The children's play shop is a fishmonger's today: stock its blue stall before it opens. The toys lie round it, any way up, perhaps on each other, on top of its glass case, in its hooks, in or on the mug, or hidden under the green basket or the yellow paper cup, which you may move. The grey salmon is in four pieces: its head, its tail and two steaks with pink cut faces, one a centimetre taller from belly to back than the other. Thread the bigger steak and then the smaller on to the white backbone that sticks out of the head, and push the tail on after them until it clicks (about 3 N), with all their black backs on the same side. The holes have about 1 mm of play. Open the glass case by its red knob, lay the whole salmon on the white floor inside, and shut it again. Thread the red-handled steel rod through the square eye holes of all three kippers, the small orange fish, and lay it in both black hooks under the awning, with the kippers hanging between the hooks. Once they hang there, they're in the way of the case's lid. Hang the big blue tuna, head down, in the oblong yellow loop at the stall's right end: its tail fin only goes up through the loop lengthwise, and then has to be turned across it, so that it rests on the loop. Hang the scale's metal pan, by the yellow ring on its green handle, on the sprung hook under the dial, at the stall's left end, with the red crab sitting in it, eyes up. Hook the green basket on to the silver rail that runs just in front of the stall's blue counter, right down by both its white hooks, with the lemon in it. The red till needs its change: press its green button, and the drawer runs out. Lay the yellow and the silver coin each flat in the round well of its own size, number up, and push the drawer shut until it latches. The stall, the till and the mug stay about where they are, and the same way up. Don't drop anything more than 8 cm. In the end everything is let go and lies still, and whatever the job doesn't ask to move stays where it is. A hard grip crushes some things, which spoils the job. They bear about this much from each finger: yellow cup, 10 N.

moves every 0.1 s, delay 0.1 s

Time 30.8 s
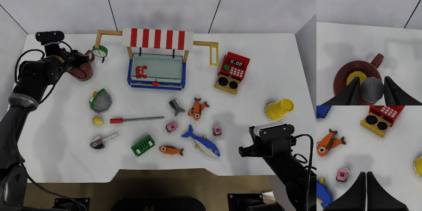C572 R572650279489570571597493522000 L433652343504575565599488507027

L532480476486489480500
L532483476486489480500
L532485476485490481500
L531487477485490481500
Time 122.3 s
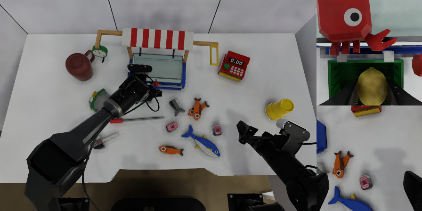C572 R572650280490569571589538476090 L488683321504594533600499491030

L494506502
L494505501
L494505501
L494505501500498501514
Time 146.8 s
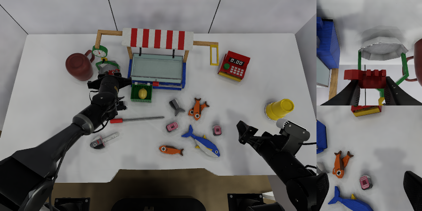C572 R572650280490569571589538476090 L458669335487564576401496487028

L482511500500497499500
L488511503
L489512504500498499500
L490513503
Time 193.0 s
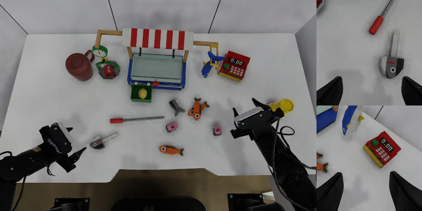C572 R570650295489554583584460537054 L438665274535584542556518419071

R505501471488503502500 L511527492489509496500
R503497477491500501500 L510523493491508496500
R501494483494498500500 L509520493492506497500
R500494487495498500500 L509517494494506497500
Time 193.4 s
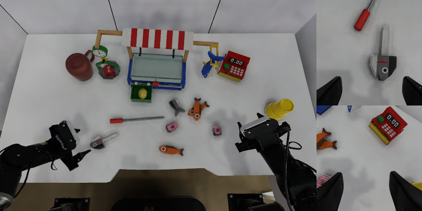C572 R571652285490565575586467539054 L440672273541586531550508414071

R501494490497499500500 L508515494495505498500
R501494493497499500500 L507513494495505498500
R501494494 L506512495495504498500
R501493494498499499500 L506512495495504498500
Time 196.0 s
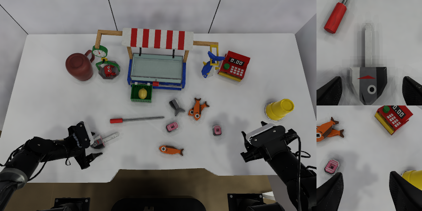C572 R573649280490570571585470542054 L448685273547586520543498410071

L501507504
L501507504
L502508504
L501506504
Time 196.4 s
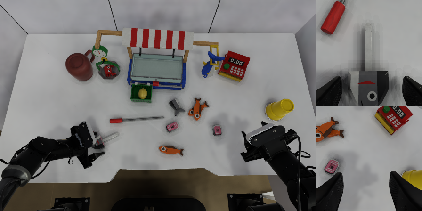C572 R573649280490570571585470542054 L449687273547586520543498410071

L499503504
L498501503
L498500503
L498500503
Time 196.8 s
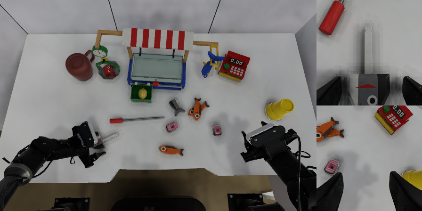C572 R573649280490570571585470542054 L449688273547586521543498410071

L498500503501500501492
L498500502501500501492
L499500502501500501485
L499500502501500501485
L499500501500500500485
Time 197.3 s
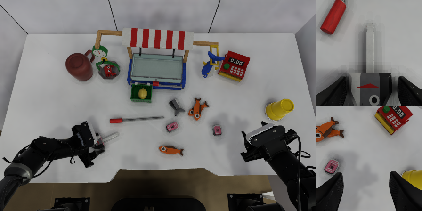C572 R573649280490570571585470542054 L449688274546586522543499410053

L499500500500500500485
L500500500500500500485
L500499500500500500485
L500499500500500500492
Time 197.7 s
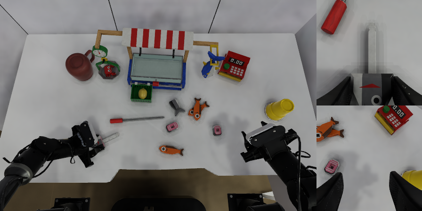C572 R573649280490570571585470542054 L449688274546586522543500410046

L500500500500500500492
L500500500500500500492
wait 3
L500490500
L500480499
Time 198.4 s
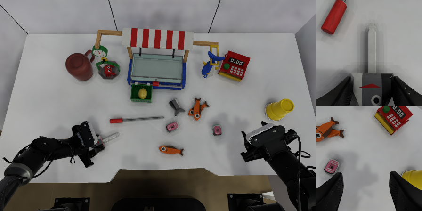C572 R573649280490570571585470542054 L449688274546586522543500410046

L507477495501496503490
L514479490503493505490
L517481489507490505490
L516482491510487504490
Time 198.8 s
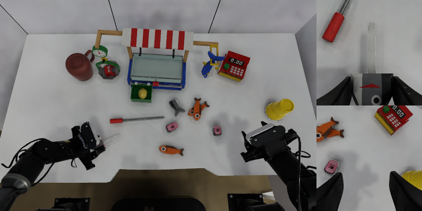C572 R573649280490570571585470542054 L453681271541588525546504411046

L515480496514486499490
L515477500517485495490
L516474506520487490490
L517471510521488487490
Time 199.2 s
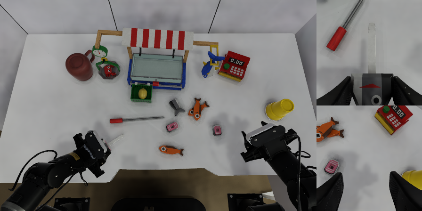C572 R573649280490570571585470542054 L458675269537582544558517420046

R488496508494499503500 L520468514521492484490
R477491515488499507500 L522465515521495482490
R466493518482499508505 L524464517521499482490
R462499516479500508505 L526464517520501483490
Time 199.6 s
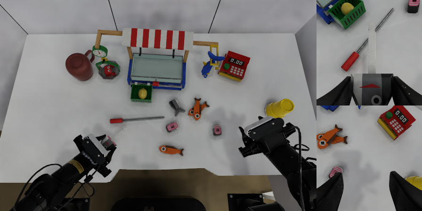C572 R567645285485574566586477545057 L464666273545564562565524428046

R468504511481500505500 L521470515516502486490
R468509508481501503506 L523474517513505488490
R466512507480501502506 L526477520512508488490
R466512506481501502500 L527478519511510489490
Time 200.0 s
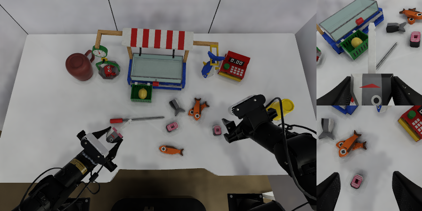C572 R556645289480583552587490549063 L469659278552549569567527431046

R466517505481502500506 L528481520509512490490
R465520503481502498506 L527486520506513491490
R462523502481502498500 L525490522505513492490
R475518499486502498500 L518491514503509493490
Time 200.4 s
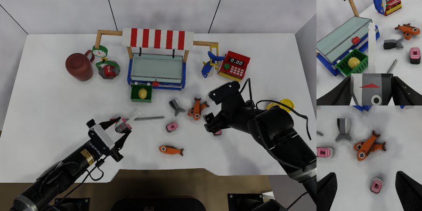C572 R542650292481592534587501548070 L477657287564540565559528425046

R477520497487502497500 L513497515501509495490
R474524496487502496500 L511503518499510495490
R468529496485502495500 L510508523498511495490
R477523495488502495500 L509504516499509496490
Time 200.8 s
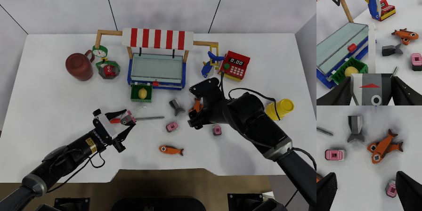C572 R533656293483596523588504547070 L480660293571539559553526419046

R479525493488502494500 L503509515497509495490
R477528492488502494500 L498515517494510495490
R475532492488502493500 L495520520493511495490
R481526491490502494500 L497515514494509496490
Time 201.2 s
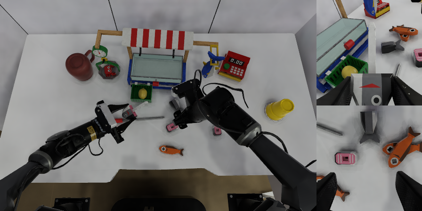C572 R524664293488598513589505545070 L478667299577541549546520413046

R486523490492502494500 L495512510495508495490
R489520491493501494500 L494510506495506495490
R491520491493501494500 L493510505495506495490
R493518491494501495500 L493508505495505496490
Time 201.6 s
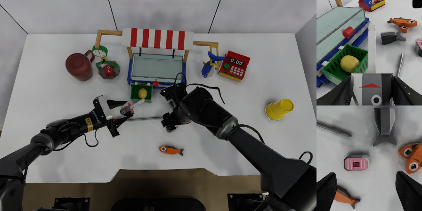C572 R518670292491599508590504543070 L475673302580542542540513409046

R495515492495501495500 L495505504496504496490
R497513493495501496500 L497503503497503496490
R497511493496500496500 L498502502498503496490
R498510493496500496500 L498501502498503496490
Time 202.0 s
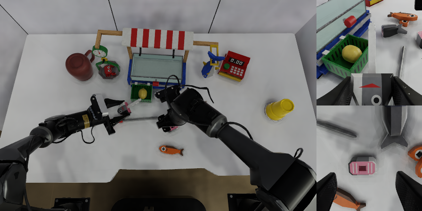C572 R516674291493600505591504542070 L473676304582543538538509408046

R498510492496500496500 L498501502498503497490
R498510492496500496500 L498501502498502497490
R500508493496500496500 L499499501498502497490
R501506493496500496500 L500497500499501497490
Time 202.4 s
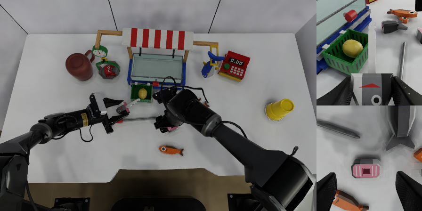C572 R515676290495600504591503542070 L472678305583543535536506407046

R503504493497501496500 L502495500500501497490
R503503493497501497500 L502494500500501497490
R504503493497500497500 L502494500500501497490
R504503494497500497500 L502494500500501497490
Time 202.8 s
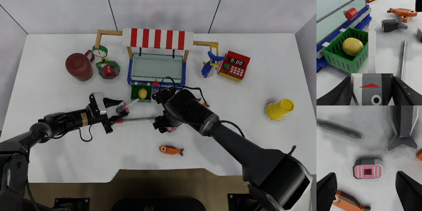C572 R514677290495600503591503542070 L472678305583543535536506407046

R503503495498500497500 L502496500
R502502497 L501497499
L501499500
hold
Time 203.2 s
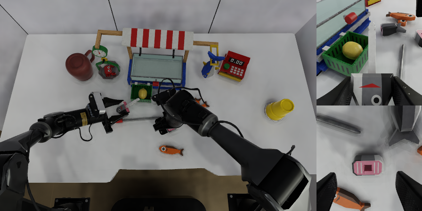C572 R515677289497600501591502542070 L472677305585541534535505407046

hold
hold
hold
hold
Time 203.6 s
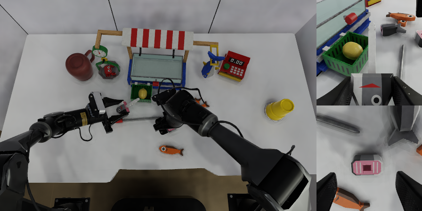C572 R515677289498600501591501542070 L472677305585541534535505407046

R500509500
R499517500
R500517500
R500518500
R499516500
R499515501
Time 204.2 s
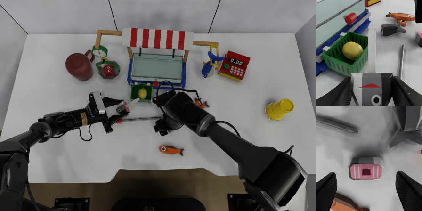C572 R516682288499600500591501542070 L472677305585541534535505407046

R499514501
R500511500
R500511500
R500511500
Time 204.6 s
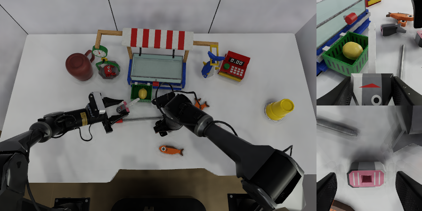C572 R515685288499600500591501542070 L472677305585541534535505407046

R500512500
R500510500
R500507500
R500505500
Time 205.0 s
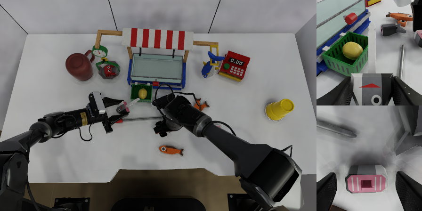C572 R515688288499600500591501542070 L472677305585541534535505407046

R500504500
R501503500
R500502500500500500495
R500501500500500500495
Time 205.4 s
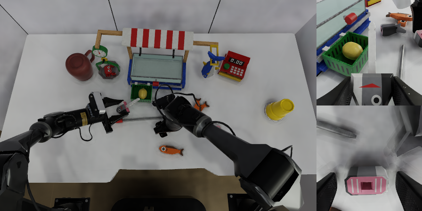C572 R515688288499600500591501542068 L472677305585541534535505407046

R500501500500500500490
R500500501500500500490
R500500500500500500490
R500500500500500500490
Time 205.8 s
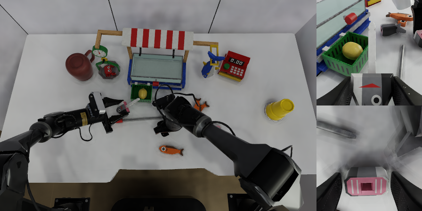C572 R515689288499600500591501542054 L472677305585541534535505407046

R500500500500500500490
R500500500500500500490
R500500500500500500490
R500500500500500500495
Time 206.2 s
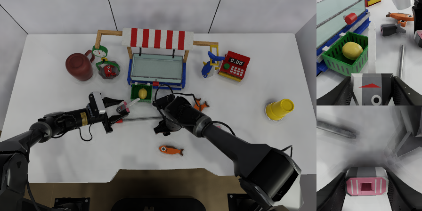C572 R515689288499600500591501542046 L472677305585541534535505407046

R500500500500500500495
R500500500500500500495
R500500500500500500505
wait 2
R500490500
R501480500
R499474502503494504500
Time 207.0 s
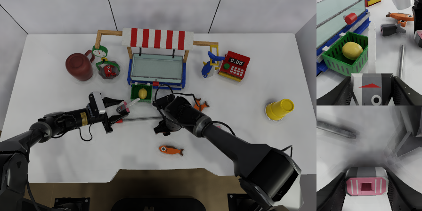C572 R515688288499600500591501542046 L472677305585541534535505407046

R497469505506488509500
R495470507508483512500
R495474506508481513500
R495477507508481514500
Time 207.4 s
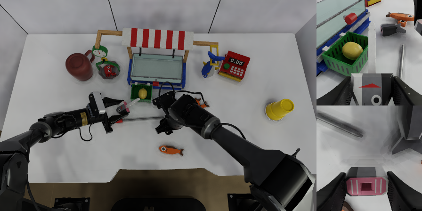C572 R515680290489599505583506555046 L472677305585541534535505407046

R495478507509481514500
R494479507509481515500
R494479507509481515500
R494480507509481515500
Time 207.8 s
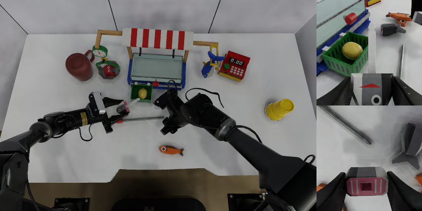C572 R514676291475597509571512570046 L472677305585541534535505407046

R494481507509481514500
R493482506509481514500
R493482506510481514500
R493482506510481515500
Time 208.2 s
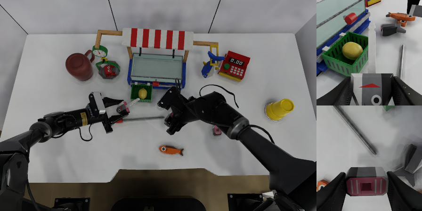C572 R513672293458590508550516585046 L472677305585541534535505407046

R493482506510481515500
R492483507510481515500
R492483506510481515500
R492485505509480514500 L496493492500501500490
